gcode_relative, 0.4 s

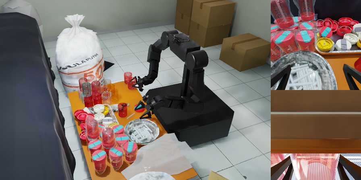R 304 -290 54, 100 1 -3, -1 100 0, 73. L 440 235 161, 92 1 -39, 0 -100 -2, 99. Camera 920 1478 1268, -28 -77 -56, -94 35 0

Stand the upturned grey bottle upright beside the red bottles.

T1 G91 G1 X-0.3 Y0.9 Z34.2 A0.0 B0.0 C-0.1 S90.1
T2 G91 G1 X0.0 Y0.0 Z0.0 A0.0 B0.0 C0.0 S99.1
